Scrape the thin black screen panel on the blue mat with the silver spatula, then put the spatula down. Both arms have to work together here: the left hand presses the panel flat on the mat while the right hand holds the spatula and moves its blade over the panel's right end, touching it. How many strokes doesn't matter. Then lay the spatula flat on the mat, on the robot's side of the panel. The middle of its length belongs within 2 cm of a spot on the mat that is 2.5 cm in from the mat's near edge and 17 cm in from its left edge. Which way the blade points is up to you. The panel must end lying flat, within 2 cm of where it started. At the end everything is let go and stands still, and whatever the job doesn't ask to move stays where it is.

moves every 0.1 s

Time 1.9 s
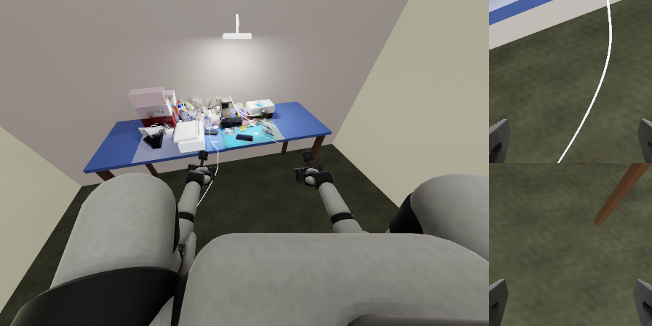C546 R578656390510566574598480504089e570603272 L437654389485565575597523500089e450603271

R493497490497496500460 L511498492498502497460
R488491481494493500460 L521495485496504495460
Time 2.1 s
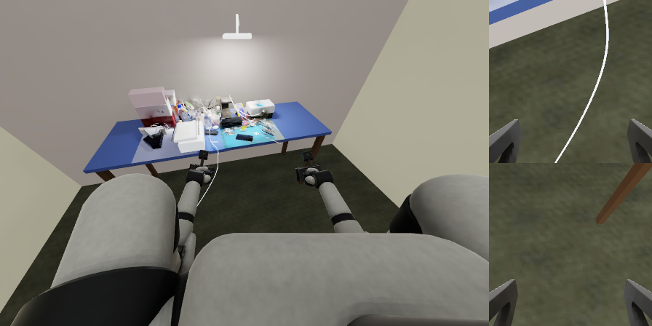C546 R576654388508567573598480507065e571603271 L440652389487566574598521498064e450603270

R484490474492491501460 L530494481495506493460
R485493470491490501473 L530498477494506493460
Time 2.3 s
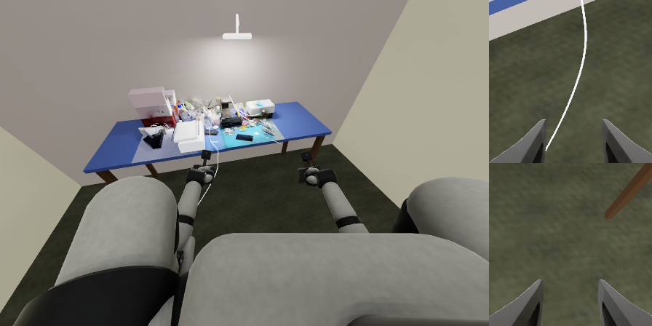C546 R572651383503571570597482515034e574604267 L446650385494569572599516494030e449604268

R485493470491490501489 L529497477494505493462
R485493471491490500500 L529496478494505492479
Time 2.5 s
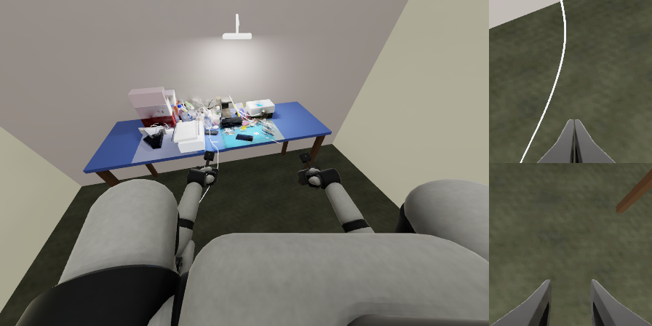C546 R569650377498576566596484522027e578603264 L452649380500572570599510489001e449605265

R483492471491489500500 L531496478495506492500
R483492471491490501500 L530496478495506493500
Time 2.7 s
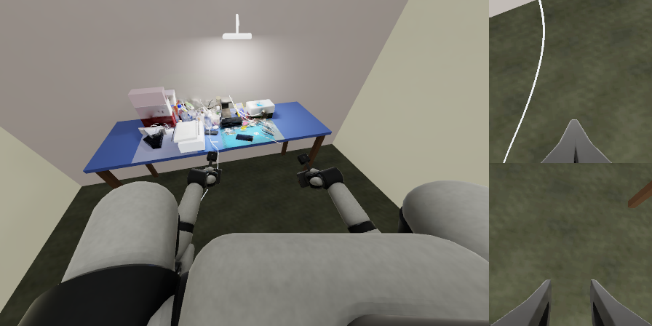C546 R566648373494578562595485529027e581602263 L456648378505573568599506486000e449605263

R484491471491490501500 L530497477494506493500
R483491470491490501500 L530495478494506492500
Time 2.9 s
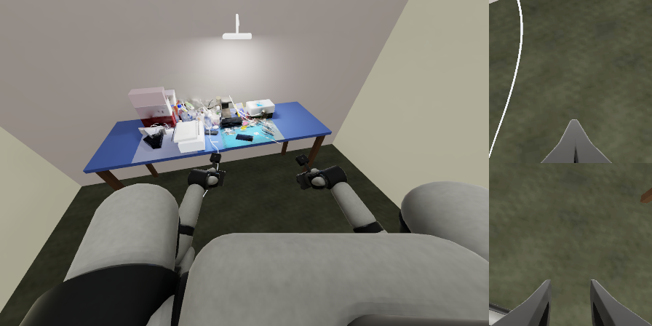C546 R563646367489582556593488536027e584601261 L462647373512575565598501482000e449606261

R484492471492490500500 L529495479495506492500
R485493472492490500500 L528495479495505493500
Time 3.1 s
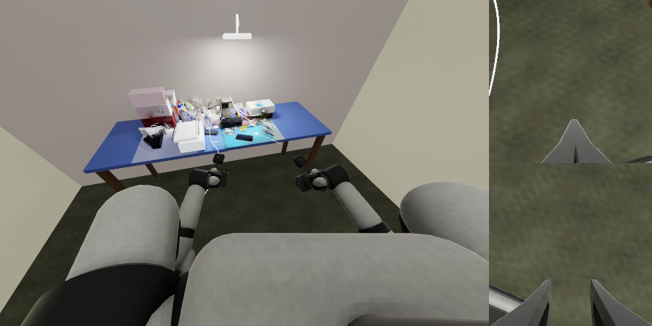C546 R558644360484585550589491544027e588599260 L469646368520577561597493477000e449606259

R486493474492491501500 L526496480495505494500
R488493479493492500500 L523496483496504494500
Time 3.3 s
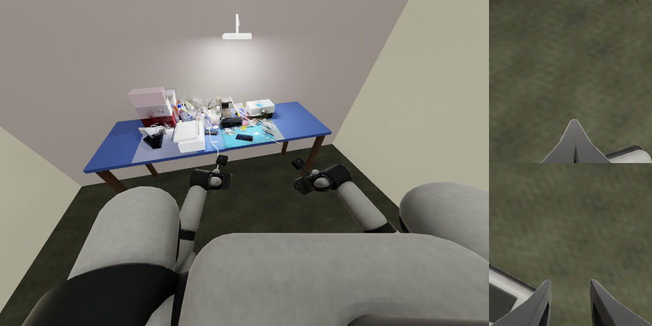C546 R555643355481588544587494550027e591597259 L474645364525578557596489474000e450607258

R491494483494494500500 L518497487496503495500
R494496488496496500500 L513499491497502497500
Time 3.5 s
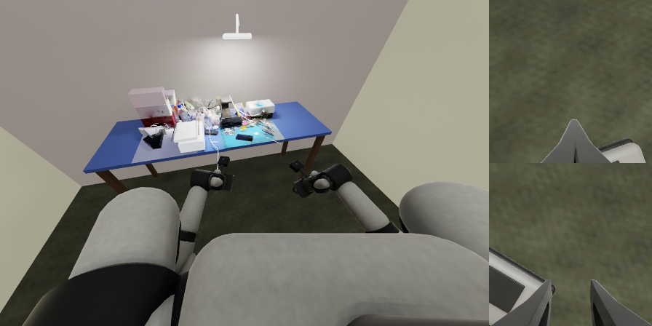C546 R553643351479589540585497553027e592596259 L476645362527579555595486473000e450607257

R496494493498497500500e512489505 L511498493498502497500
R495495492497496500500e513488505 L511497493499502497500
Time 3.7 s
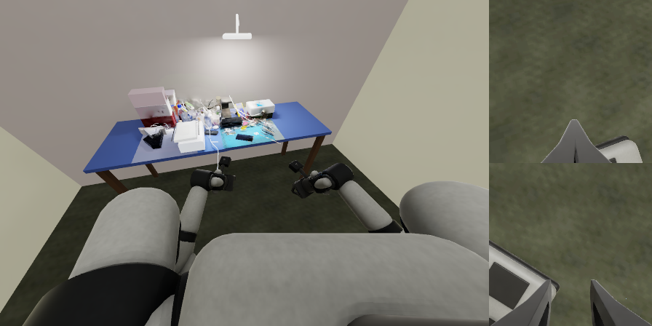C546 R551642349477590537584499555027e594594260 L479644361529579554595485471000e450607257

R499495494498497498500 L510497493499502497500
R499495496499497499500 L509498493498501497500
